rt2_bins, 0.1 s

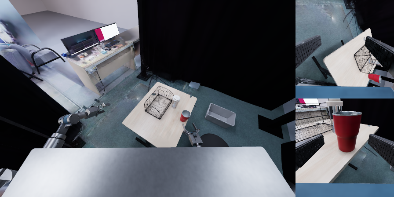R 477 -390 92, 97 7 -23, 7 -100 0, 92. L 570 382 249, 69 -34 -64, 31 -67 68, 92. Base. Camera 53 -2 1030, 62 1 -78, 0 -100 -1

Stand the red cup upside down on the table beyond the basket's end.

0 129 127 126 128 127 128 3 129 128 129 124 129 129 3 128 128 128
